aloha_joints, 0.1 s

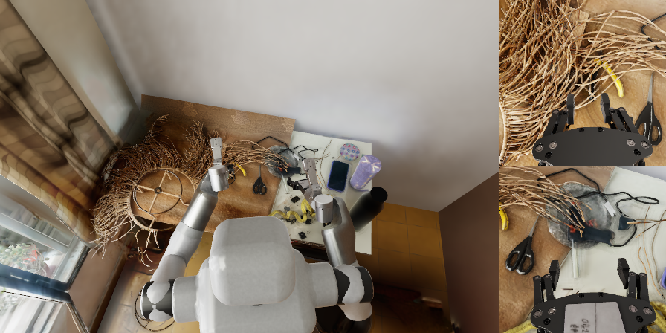R joints -7 20 -3 -125 29 61 -12, 458 -218 150, 79 13 -60, 16 -99 -1, 70. L joints -28 7 32 -96 -81 52 75, 543 91 139, 65 -2 -76, 8 -99 9, 32. Camera -94 18 1224, 50 -3 -86, -7 -100 0
[-0.492, 0.127, 0.552, -1.679, -1.409, 0.902, 1.315, 0.46, -0.130, 0.351, -0.050, -2.189, 0.514, 1.071, -0.204, 1.00]

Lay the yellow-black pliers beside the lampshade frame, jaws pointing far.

[-0.535, 0.053, 0.591, -1.564, -1.388, 0.858, 1.338, 0.46, -0.130, 0.351, -0.050, -2.189, 0.514, 1.071, -0.204, 1.00]
